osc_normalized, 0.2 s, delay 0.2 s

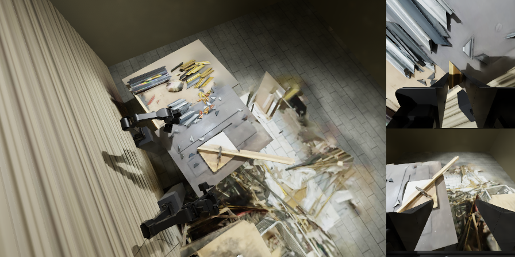R 356 -314 326, 77 -4 -64, -3 -100 2, 86. L 276 279 134, 2 1 -100, -54 -84 -2, 24. Camera 296 -107 1340, 10 22 -97, 91 -42 0

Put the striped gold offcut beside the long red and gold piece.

[0.000, 0.000, 0.000, 0.000, 0.000, 0.000, -1.00, -0.069, 0.252, 0.006, -0.006, -0.011, 0.374, 0.54]
